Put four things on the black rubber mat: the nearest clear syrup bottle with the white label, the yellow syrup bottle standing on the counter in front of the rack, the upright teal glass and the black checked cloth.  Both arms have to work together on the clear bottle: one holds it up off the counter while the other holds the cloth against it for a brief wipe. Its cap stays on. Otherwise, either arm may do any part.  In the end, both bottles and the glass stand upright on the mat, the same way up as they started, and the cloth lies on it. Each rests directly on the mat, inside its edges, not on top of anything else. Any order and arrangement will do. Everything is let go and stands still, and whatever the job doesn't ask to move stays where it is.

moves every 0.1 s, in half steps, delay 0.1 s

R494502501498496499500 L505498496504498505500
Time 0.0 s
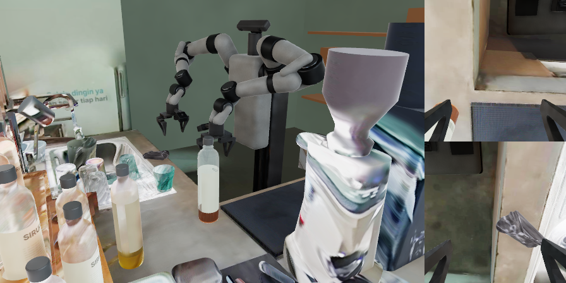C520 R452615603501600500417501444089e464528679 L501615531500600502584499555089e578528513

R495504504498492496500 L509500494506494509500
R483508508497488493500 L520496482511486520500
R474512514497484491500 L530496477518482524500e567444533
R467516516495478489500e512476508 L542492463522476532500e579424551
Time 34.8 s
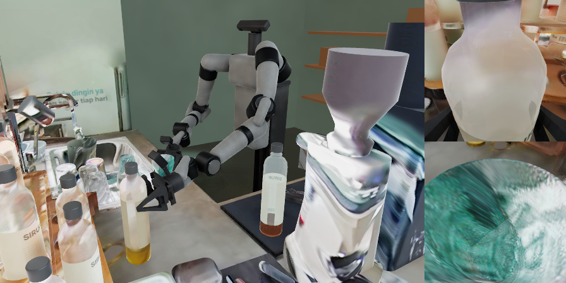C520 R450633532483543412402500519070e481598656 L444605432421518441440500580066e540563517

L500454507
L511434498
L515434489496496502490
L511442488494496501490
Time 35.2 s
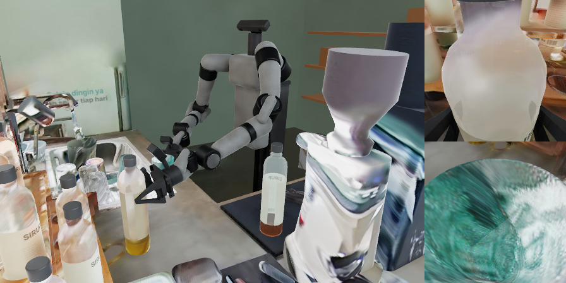C520 R450633532483543412402500519070e481598656 L445599435420519443442499581066e545562515

L502460494
L497472498
L498478496
L498478496
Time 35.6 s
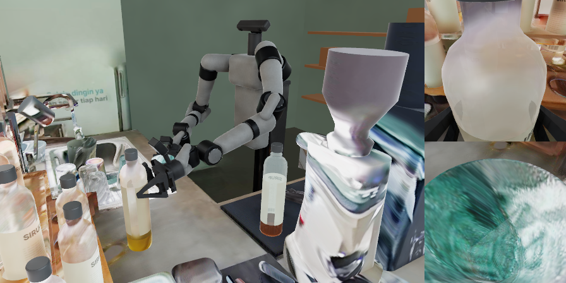C520 R450633532483543412402500519070e481598656 L445597435421519442441500581066e547560514

L498478496
L497484498
L498492499
hold
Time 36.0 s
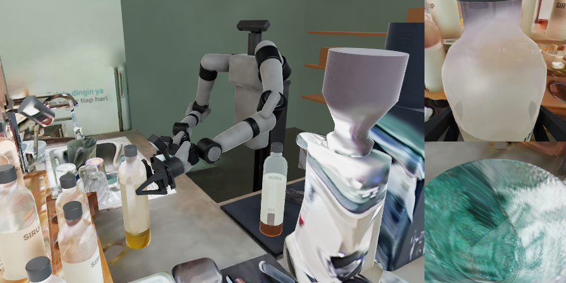C520 R450633532483543412402500519070e481598656 L445594434421518442441500581066e548559513

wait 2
R505500496500496500490 L510500510499502502490
R512500493 L519500518500506500490
R526500486500488500490 L542506538501510498490
R538500480500482500490 L566514549501510498490
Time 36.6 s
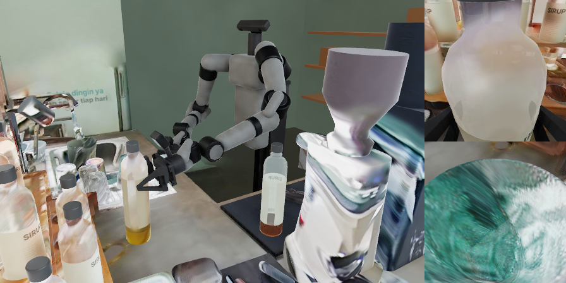C520 R453633531485544411401500516070e481598656 L447592439418516445445500583066e555557512

R547498474499478502490 L587516564499514497490
R549498471499478502490 L598516569501516496490
R556500468500476500490 L602512574501516496490
R556498468498474499490 L600508573499516497490
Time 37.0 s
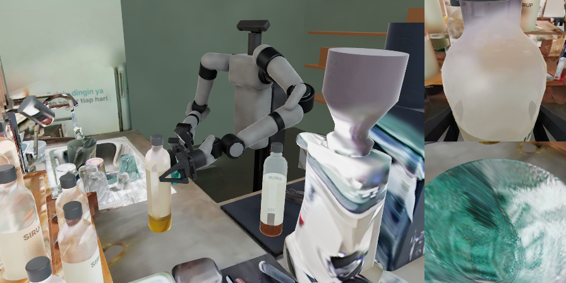C520 R464633526499543410400501501070e480597653 L462593456412516456455499589066e573549511

R556496468497474501490 L599510575498518496490
R555498469499476502490 L598512576498518496490
R556498468500476500490 L598512576499518497490
R556496468500474500490 L599510575499516497490
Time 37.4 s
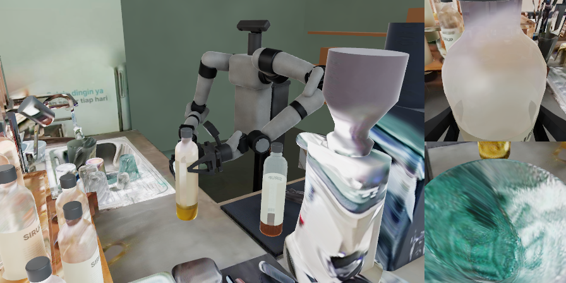C520 R475633520515543411401501484070e479596648 L481593471408516465465499594066e587535514

R554496467499474502490 L605512567498514496490
R555496469499474502490 L608512562498514496490
R557498469500476500490 L611514557501512496490
R557496469500476500490 L614514556501510496490
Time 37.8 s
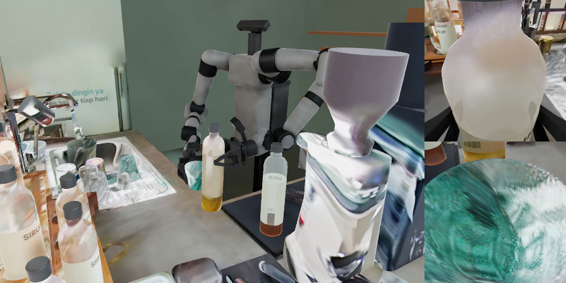C520 R486633514529543415405501468070e478595642 L501594483405516472472499596066e593523519

R560496466499474502490 L617516546501506496490
R560498466497474501490 L618516537
R566500460498476499490 L622516523501498496490
R575502457500476500490 L626518513499496494490
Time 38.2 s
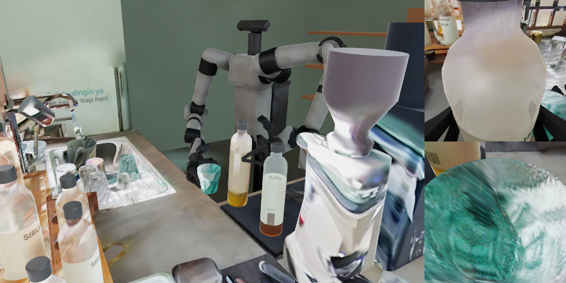C520 R498633508543543420412501453070e479595633 L524594490405515472472499596066e596516523

R584502451500474500490 L620520505501494496490
R588500446497474501490 L611520503502492497490
R583502445497476501490 L587522504502494497490
R585504449498478499490 L565526508
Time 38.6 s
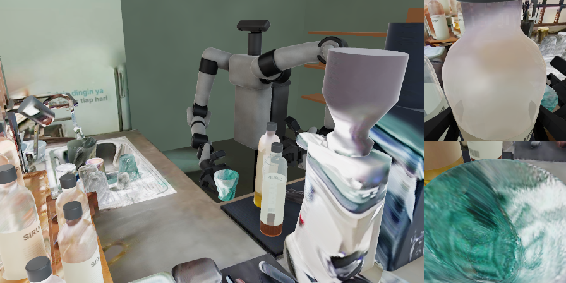C520 R515635499555543429421501439070e483594621 L545596489407515467466501594066e596516524

R570504458498482499490 L535532509
R557506466498484499490 L516534508
R534514482501490498490 L505536511
R520522492 L503530509
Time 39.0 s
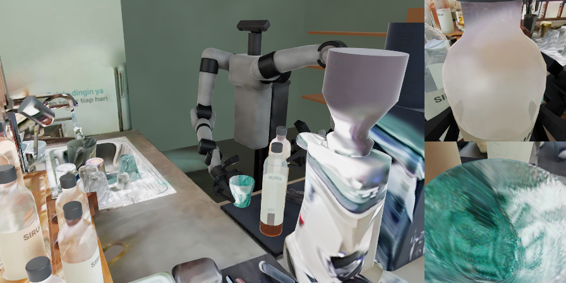C520 R525637492562543434427500432070e487593612 L549600489407516467466500594066e596519523

R510524500 L504522505
R507524500 L504514505
R506516502 L504508505
R503510499 L504508505
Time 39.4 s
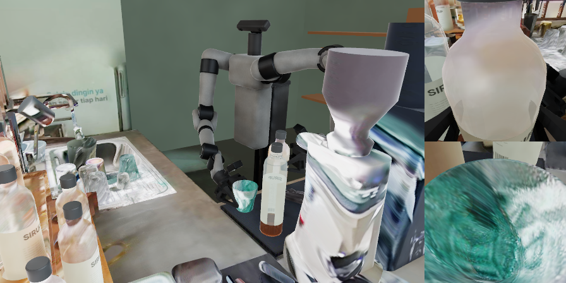C520 R527641492562543435428501431070e489593610 L549602489407516467466500594066e596522522

R503506499 L504508505
R503502499 L504508505e505502506
L502508504e505502506
R503502502 L499504502
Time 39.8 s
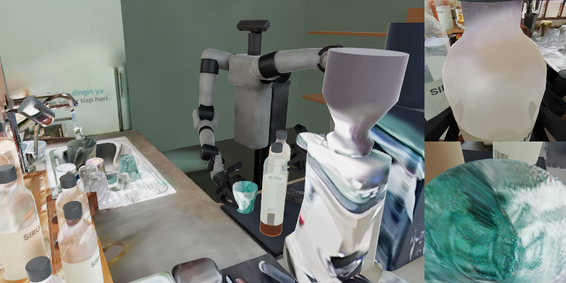C520 R527641492562543435428500431070e489593609 L550602489407516466466501594066e596522523

R503502502 L498506503
L501508506
L501506503
L503504502
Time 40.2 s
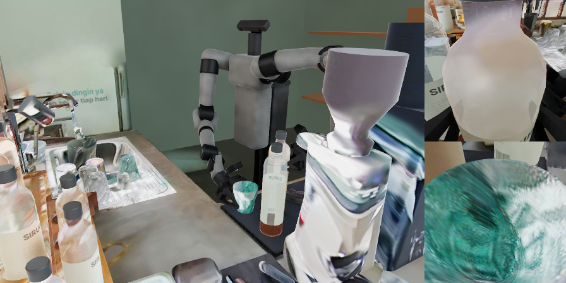C520 R527641492563543435428501431070e490593609 L549602489407516467467501594066e596522523

L503502502
L502502504
hold
hold
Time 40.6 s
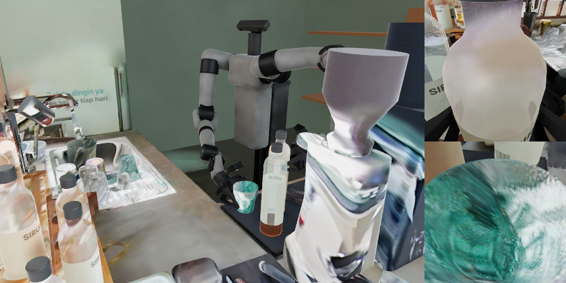C520 R527641492563543435428501431070e490593609 L549602489407516467467501594066e597522523

R500502500500500500521 L503502499501498498525
R500502500500500500521 L501502498500498500525
R500502500500500500519 L500500500500498500523
R497504501 L500500500500498500505
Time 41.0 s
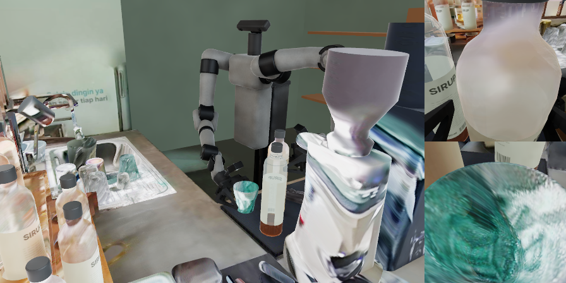C520 R528641492563542435428501430088e490593609 L550602489407516467466501594088e597521523

R496506502
R499504502
hold
R492496509 L509494504501500496500
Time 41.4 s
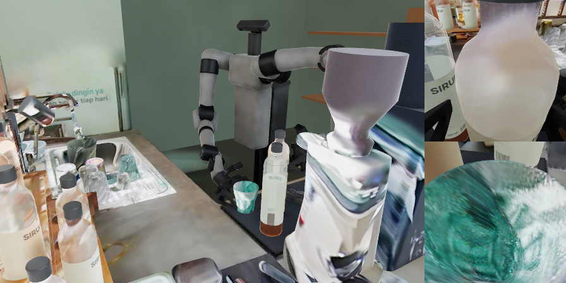C520 R527641492563542435428501431088e489593610 L550602489407516466466501594089e597520524

R484490516 L517488507503500492500
R467478534 L534474514505500486500
R456472547 L551464518505502482500
R448470552 L560458514505500479500
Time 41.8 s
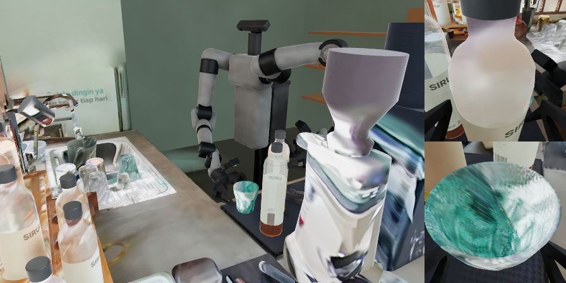C520 R522637497563541434428501431088e485593616 L555598493408524468467500595089e597514527

R448472554 L558458515505498479500
R459478542 L543466512504498483500e512440554
R473484530 L532476507503500488500e513458548
R487494515 L510482500
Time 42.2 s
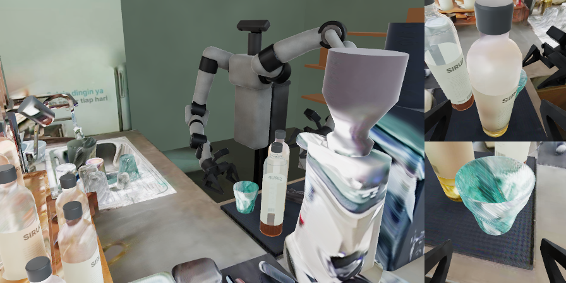C520 R515634505563542435428501431088e479593624 L564593496412536468466500594089e598503535

R496490502 L501492498
R498494499
R498494499
R498494499
R498494499
R501494498
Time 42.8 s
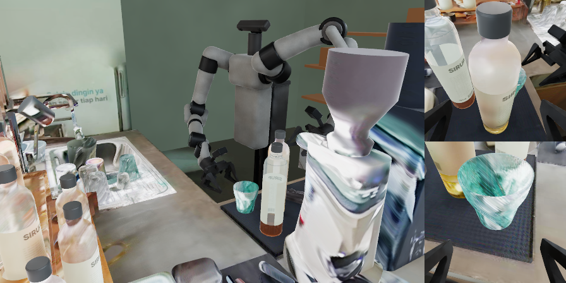C520 R514633506563542435428501431088e478592625 L564592496412536469467501594089e599501537

R501494498
hold
hold
hold
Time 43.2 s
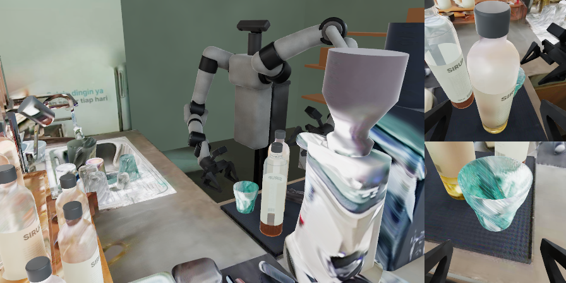C520 R514632506563542435428501431088e478592625 L564592496412537469467500595089e599501537

hold
hold
hold
hold
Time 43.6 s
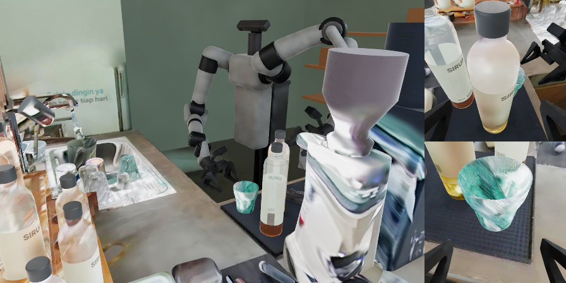C520 R514632506563542435428501431088e478592625 L564592496412537469467500594089e599501537

hold
hold
hold
hold
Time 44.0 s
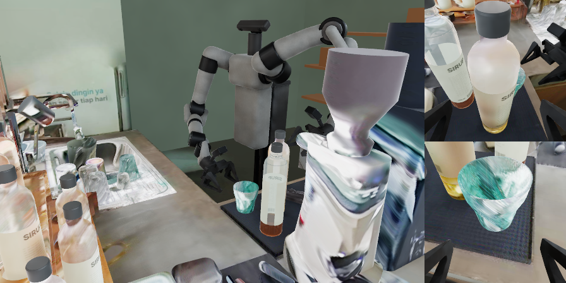C520 R514632506563542435428501431088e478592625 L564592496412537469467501594089e599501537

hold
hold
hold
hold
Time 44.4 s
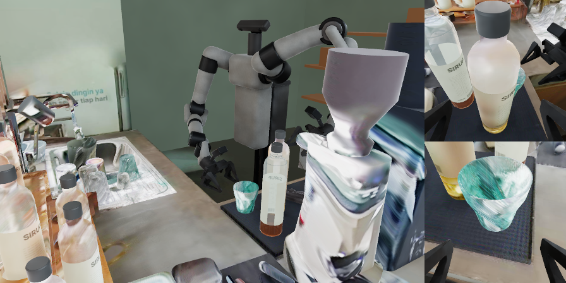C520 R514632506563542435428501431088e478592625 L564592496412537469467501594089e599501537

done
